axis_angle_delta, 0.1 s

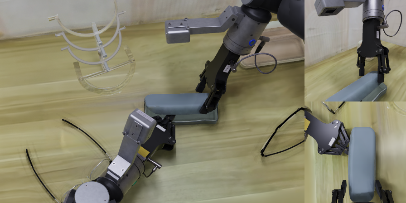R 434 -120 66, -34 39 -86, 91 -11 -41, 60. L 407 -45 45, 68 -65 -35, -69 -72 1, 0. Camera 110 41 850, 39 -6 -92, -16 -99 0

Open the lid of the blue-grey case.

right position: -0.1 0.0 0.0; rotation: -0.83 0.20 -0.52 0.1; gripper: 7.0
left position: 0.0 0.1 -0.2; rotation: 0.77 -0.31 -0.55 0.4
